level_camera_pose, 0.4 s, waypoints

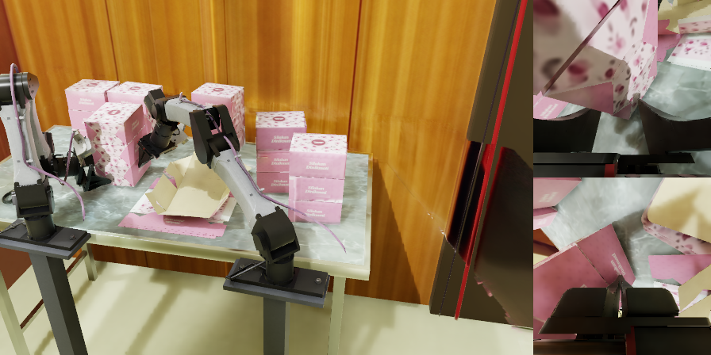R -380 702 1316, -43 84 33, 68 54 -50, 0. L -494 719 1296, 82 20 54, 43 42 -80, 69. Camera 760, 0 50 87, 100 0 0
R405676579457584533568554450000 L376680574582520554543542420069

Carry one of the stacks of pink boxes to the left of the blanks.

R404680578457585531569553451000 L378682570584519551541538417068
